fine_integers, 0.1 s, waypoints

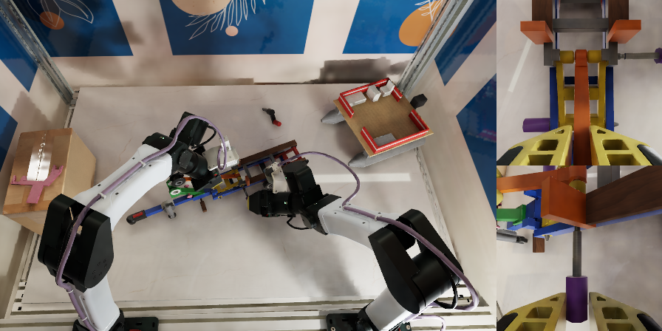R 307 -30 60, 26 75 -60, 26 -66 -71, 14. L 368 65 99, 16 -42 -89, -93 -37 1, 10. Camera -37 -10 905, 48 -1 -88, -2 -100 0
30688,-2992,6045,-22493,-1701,-4443,1360,36797,6458,9940,23435,-15771,5457,1019

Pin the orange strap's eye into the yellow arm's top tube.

31515,-2709,6105,-22583,-1489,-4364,0,36773,6493,10014,23476,-15731,5388,0
